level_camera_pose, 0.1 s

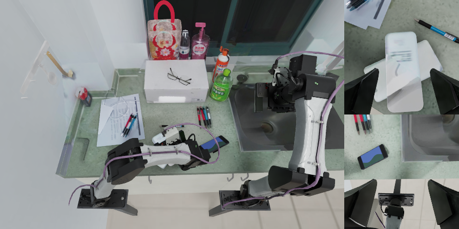R 357 603 391, -2 88 47, 100 3 0, 87. L -22 827 338, -44 50 75, 86 1 51, 87. Camera 920, 0 85 52, 100 0 0
R589651348498588547600503500087 L494707334456550575586501551087

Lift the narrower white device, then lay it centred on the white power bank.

L494712334456550575586501550087
